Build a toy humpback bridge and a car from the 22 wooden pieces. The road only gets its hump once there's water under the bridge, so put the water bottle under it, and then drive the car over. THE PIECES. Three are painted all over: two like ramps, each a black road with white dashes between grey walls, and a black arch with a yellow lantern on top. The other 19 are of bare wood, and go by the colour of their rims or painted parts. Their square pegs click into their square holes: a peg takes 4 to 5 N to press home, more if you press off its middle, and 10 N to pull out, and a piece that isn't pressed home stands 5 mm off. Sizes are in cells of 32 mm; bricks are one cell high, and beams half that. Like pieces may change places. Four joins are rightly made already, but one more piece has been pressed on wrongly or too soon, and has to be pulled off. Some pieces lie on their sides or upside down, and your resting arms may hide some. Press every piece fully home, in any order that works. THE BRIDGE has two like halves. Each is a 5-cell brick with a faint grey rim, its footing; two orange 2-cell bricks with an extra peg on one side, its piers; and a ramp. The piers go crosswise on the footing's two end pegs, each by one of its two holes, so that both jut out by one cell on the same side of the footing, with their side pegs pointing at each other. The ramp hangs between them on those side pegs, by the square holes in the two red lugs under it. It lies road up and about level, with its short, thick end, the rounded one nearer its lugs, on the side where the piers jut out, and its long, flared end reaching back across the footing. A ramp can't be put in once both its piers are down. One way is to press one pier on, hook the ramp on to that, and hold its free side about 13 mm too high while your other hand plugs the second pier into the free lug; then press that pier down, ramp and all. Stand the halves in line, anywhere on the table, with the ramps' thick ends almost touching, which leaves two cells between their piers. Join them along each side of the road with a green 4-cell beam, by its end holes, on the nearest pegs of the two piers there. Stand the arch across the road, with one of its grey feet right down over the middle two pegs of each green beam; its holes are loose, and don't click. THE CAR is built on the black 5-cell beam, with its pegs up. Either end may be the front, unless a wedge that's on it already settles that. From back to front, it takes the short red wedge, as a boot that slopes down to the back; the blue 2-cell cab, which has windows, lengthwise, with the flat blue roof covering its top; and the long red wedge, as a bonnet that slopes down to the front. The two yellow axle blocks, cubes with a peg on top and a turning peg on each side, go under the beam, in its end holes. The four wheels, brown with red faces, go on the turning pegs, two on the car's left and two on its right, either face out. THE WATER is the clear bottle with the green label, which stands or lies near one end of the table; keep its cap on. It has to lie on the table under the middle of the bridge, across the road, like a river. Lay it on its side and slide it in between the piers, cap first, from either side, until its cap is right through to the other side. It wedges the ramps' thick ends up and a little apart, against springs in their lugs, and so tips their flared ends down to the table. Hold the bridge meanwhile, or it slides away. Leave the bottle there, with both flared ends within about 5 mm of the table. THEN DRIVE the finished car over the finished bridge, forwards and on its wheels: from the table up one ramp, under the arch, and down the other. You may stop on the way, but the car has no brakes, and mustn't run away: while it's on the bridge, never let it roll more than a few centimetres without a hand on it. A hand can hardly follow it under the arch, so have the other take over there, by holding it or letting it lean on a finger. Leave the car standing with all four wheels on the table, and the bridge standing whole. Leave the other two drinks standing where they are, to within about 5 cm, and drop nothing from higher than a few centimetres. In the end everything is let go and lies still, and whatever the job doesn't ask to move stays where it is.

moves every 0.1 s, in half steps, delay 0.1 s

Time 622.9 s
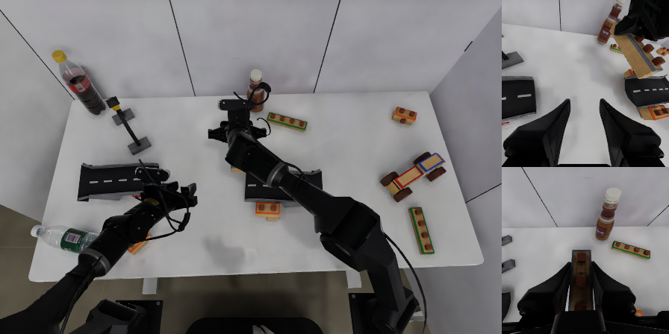C565 R491681368488569572599509508032 L459688328530567568595476480047

R462514466 L449458527512484504500
R467522466500504496490 L447456524512484504500
R466536464500508494490 L440454522512482504500
R462548459497510493490 L424448525516478507500
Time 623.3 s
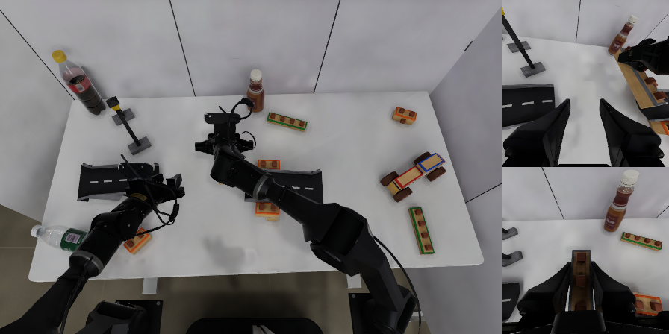C565 R484685361489569571599509507032 L449683332522563574597480489047

R471538466498506494490 L445458518512484504500
R475536465500506494490 L440464507507484506500
R474540463499510492490 L428466499503482507500
R471550456498512490490 L413466494499478509500
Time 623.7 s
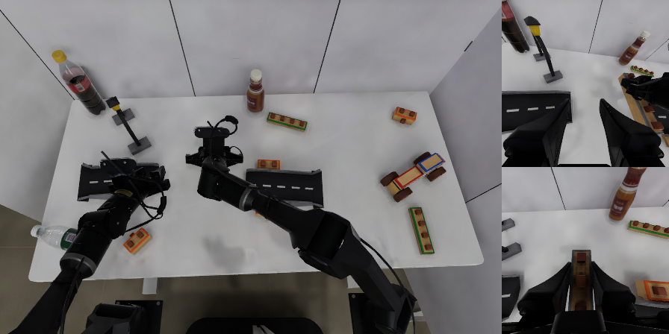C565 R478692356492570571600507504032 L439679335512561579599483498047

R480538463499508492490 L439472494500486506500
R485532467501506491490 L439476488499484507500
R488528470501508493490 L432476482497482508500
R486532467503510492490 L417472477495478509500
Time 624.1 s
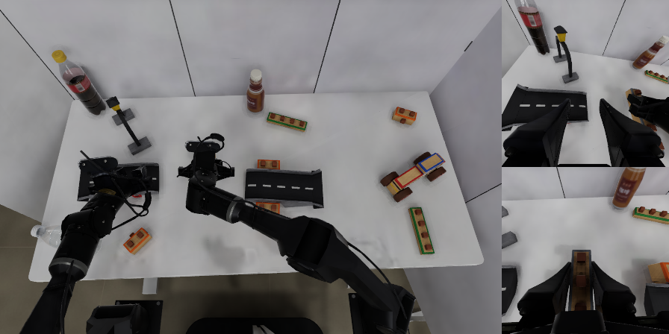C565 R474699350497571570600504500032 L428676333502562578599487508047

R491524471501508493490 L439474484499484507500
R495524483501504493490 L442476478497484508500
R500524494501504493490 L434476471495480509500
R503526497502504495490 L423474464493476509500
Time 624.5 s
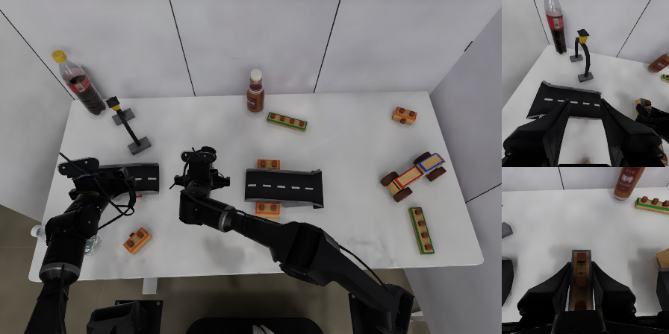C565 R472704346501571570600502497032 L417674330491565576598491519047

R503520497 L444476473497482508500
R503510497 L453478474498484505500
R504506494 L457478474498486505500
R504504494 L456478472498484505500
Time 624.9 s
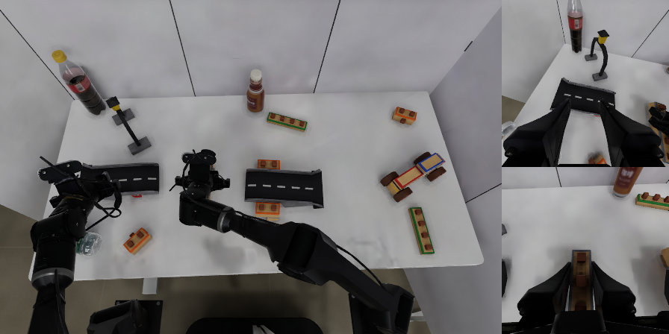C565 R472706346502571571600502495032 L408673325481567572596496529047

R504506494500500494490 L462478476498488505500
R504504494500500494490 L471482482498490505500
R504504494 L476482484500492504500
R502502495 L481482486500492504500
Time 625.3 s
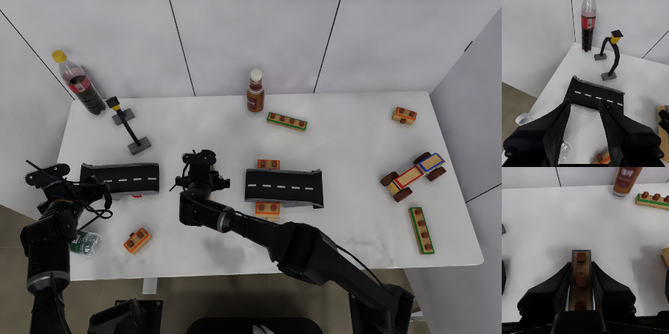C565 R472707346502571571600502495032 L403672322476568569594498535047

R502502495 L479482487500492504500
R502502495 L479482487502492504500
R502502495 L479482487502492504500
R502500495 L481482486501492502500
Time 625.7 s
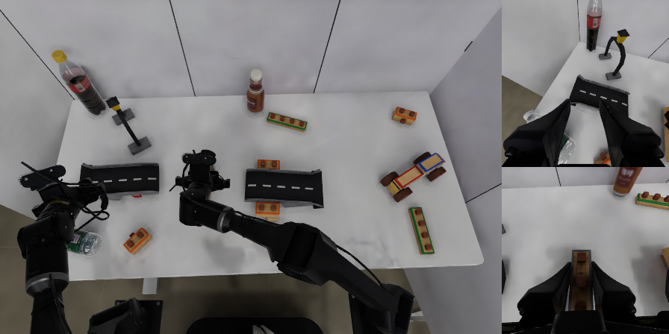C565 R472707346502571571600502495032 L400671320472569567593500538047

R502500495 L487482488
R502502495 L491484493
R502500495 L494484496
R502500495 L497484497
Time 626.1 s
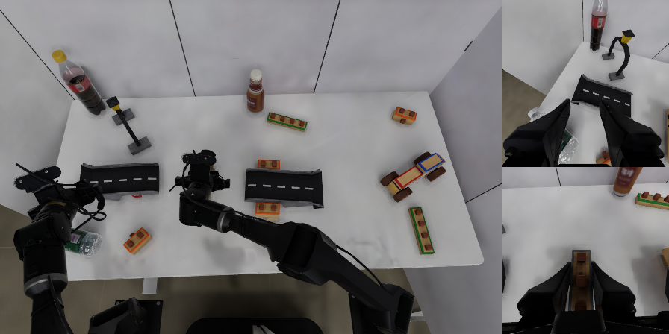C565 R472707346502571571600502495032 L399671319471569566592500540047

R502502495 L497484497
R502500495 L497484497
R502502495 L497484497
R502502495 L497484497
R502500495 L497486497
R502500495 L497486497
R502502495 L497484497
R502500495 L497484497
R502500495 L497486497
R502502495 L497486497
R502506495 L497486497
R500512496 L497486497
R500512496 L497486497
R500516496500498496490 L497486497
R500516496 L497486497
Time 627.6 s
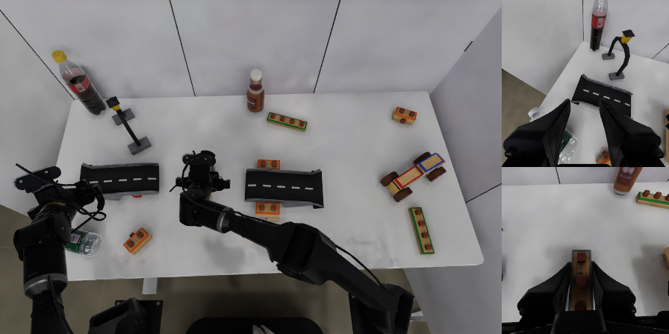C565 R472708346503571570600501495032 L399671319471569566592500540047

R500514496 L497486497
R502512495500498496490 L497488499
R503510497501498493490 L497492499
R505508496501498493517 L498496501
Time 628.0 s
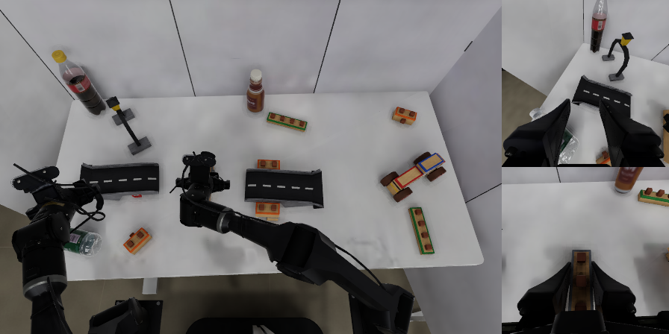C565 R472709346502571570600502495032 L398669319470568567591501540047

R505508496500498494517
R504508494500498494511
R504508494
R504508494
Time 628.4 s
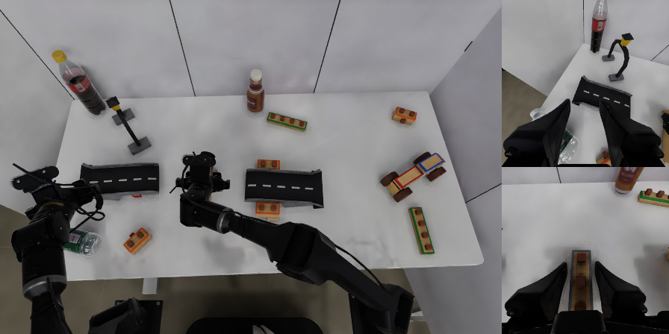C565 R472709346502571571600501496047 L398669319470568567591501540047

R504508494
R504508494
R504508494
R502506495
R501504497
R502504499
R502504499
R502504499
R502504499
R502504499
hold
R502504499
R502504499
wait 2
